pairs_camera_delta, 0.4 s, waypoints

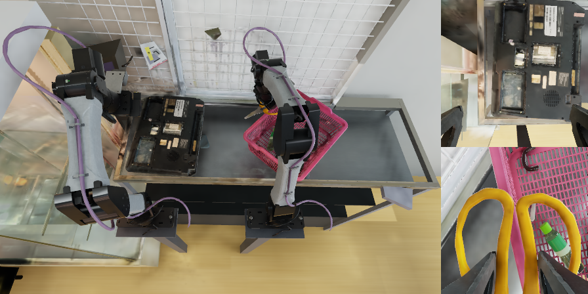R 199 -172 937, 32 24 92, 55 74 -39, 34. L -296 -120 732, 1 1 100, 100 2 -1, 90. Camera 896, 2 -47 -88

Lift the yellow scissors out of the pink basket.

R: position x=-74 y=-26 z=+0 rotation rx=+1.0 ry=-2.1 rz=-5.5 grip=-34
